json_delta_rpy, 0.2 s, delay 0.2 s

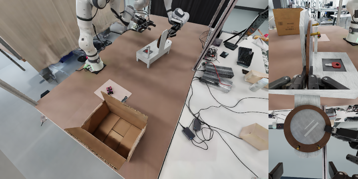R 436 -31 346, 98 -13 -18, 13 99 -1, 88. L 580 18 258, -25 -91 -33, -97 26 2, 6. Camera 853 -1111 864, -31 50 -81, 86 51 -2

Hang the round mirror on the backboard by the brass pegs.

{"right": {"position": {"x": -7.3, "y": -20.7, "z": -23.1}, "rotation": {"roll": 1.0, "pitch": 4.2, "yaw": -2.2}, "grip": 0.59}, "left": {"position": {"x": -0.2, "y": 0.7, "z": 0.6}, "rotation": {"roll": -0.3, "pitch": 0.6, "yaw": 0.0}, "grip": 0.25}}
